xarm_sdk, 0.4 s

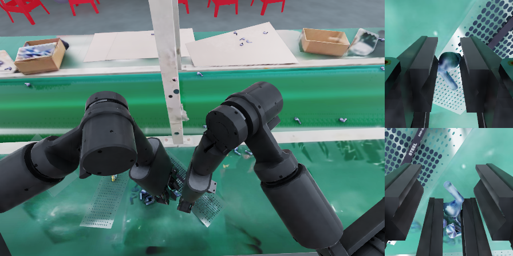R 466 -22 80, 4 19 -98, -98 22 0, 39. L 471 17 75, -4 -19 -98, 97 -22 0, 16. Base. Camera 308 -45 613, 58 1 -81, 1 -100 -1
right.set_servo_cartesian([466.2, -21.6, 79.8, 179.9, 11.0, -102.4])
right.set_gripper_position(423)
left.set_servo_cartesian([471.2, 16.8, 74.7, 179.8, 11.2, 77.0])
left.set_gripper_position(174)
base.move(0.0, 0.0, 0.0)

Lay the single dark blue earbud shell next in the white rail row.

right.set_servo_cartesian([466.2, -21.4, 79.9, 179.9, 10.9, -102.4])
right.set_gripper_position(440)
left.set_servo_cartesian([472.2, 14.5, 79.8, 179.8, 11.2, 77.0])
left.set_gripper_position(136)
